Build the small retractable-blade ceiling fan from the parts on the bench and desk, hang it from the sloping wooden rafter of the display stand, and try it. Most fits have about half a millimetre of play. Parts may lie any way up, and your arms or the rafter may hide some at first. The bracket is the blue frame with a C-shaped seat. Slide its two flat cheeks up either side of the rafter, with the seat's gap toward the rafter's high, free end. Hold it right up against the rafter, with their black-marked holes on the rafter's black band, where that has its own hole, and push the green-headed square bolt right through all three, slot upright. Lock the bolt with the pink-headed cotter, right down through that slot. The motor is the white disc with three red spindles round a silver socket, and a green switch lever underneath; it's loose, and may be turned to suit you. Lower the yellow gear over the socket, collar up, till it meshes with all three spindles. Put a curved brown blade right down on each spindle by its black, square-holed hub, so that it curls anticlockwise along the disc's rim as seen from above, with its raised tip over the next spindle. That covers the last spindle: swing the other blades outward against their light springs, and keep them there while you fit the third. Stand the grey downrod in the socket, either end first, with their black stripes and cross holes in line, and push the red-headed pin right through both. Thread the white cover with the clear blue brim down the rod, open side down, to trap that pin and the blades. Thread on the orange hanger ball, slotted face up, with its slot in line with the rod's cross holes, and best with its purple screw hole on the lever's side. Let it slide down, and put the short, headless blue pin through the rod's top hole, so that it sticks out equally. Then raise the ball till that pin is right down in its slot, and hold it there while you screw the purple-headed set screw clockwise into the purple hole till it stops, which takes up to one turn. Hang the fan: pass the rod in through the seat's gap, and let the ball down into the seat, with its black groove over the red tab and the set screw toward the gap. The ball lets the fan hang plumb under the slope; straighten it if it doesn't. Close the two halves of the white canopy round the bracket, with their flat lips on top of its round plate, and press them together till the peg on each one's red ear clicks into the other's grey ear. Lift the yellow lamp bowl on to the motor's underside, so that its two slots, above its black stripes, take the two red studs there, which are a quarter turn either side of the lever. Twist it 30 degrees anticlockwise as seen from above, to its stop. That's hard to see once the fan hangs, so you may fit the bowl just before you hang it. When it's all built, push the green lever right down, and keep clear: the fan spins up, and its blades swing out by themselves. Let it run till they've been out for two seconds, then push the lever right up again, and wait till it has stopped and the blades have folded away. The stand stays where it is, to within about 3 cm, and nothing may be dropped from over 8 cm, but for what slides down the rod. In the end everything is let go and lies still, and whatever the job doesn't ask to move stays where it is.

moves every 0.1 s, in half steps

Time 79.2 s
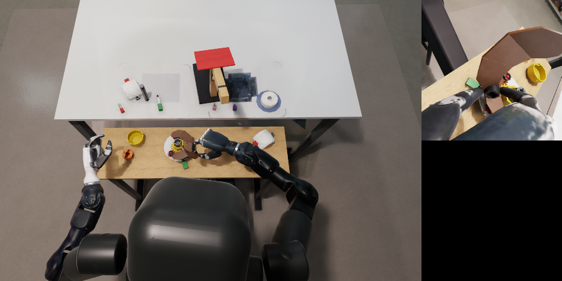C568 R484759344427566484440448560019e577737296 L405737349561478576422497563025e383744240

L553506473476510469500
L543504474476510471500e509502478
L541504474476510471500e505500480
L537502476478508471500
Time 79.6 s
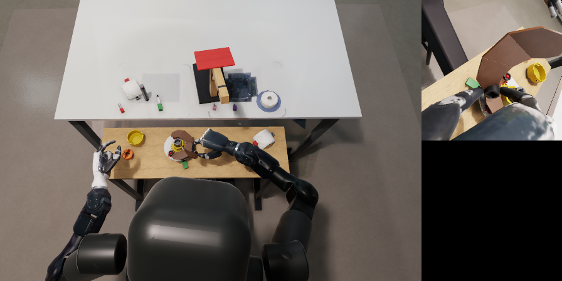C568 R484759344427566484440448560019e577737296 L414739344562478575429525566025e384744237

L537502478478508471500
L539506480476510471500
L539506480476510471500e476480505
L541508480477510473500e471476512
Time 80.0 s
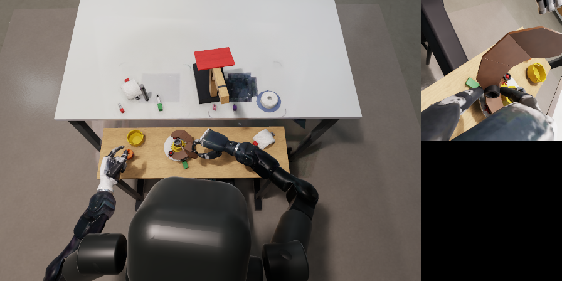C568 R484759344427566484440448560019e577737296 L422741340561478576441551563025e383743236

L541508482479512475500
L543508486479510473500
L545510486479510473500e483490523
L549510487478512471500e481488527
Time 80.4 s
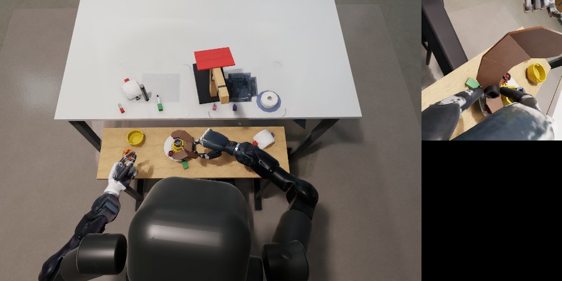C568 R484759344427566484440448560019e577737296 L431744336562477575458572556025e381742238

L548512489479512473500
L550512491479510473500
L554516491478510471500
L558518491478510471500e507510528
